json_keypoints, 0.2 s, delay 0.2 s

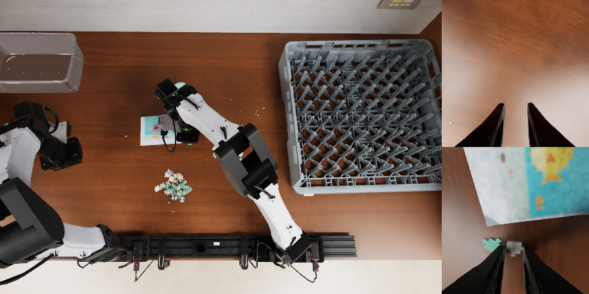R 350 40 16, 0 -1 -100, 100 -7 0, 20. L 245 378 71, 0 1 -100, 35 -94 -1, 24. Camera 32 -45 885, 30 -1 -95, 0 -100 1
{"right": {"points": [350.1, 41.7, 135.8, 329.8, 41.8, 15.8, 369.7, 38.8, 15.7]}, "left": {"points": [245.7, 376.6, 191.4, 252.7, 357.8, 71.1, 237.6, 398.8, 71.7]}}

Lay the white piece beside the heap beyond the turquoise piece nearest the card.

{"right": {"points": [350.9, 43.1, 139.6, 333.3, 44.1, 19.5, 370.4, 41.3, 19.8]}, "left": {"points": [245.6, 376.5, 191.2, 252.8, 357.8, 70.9, 237.8, 398.5, 71.5]}}
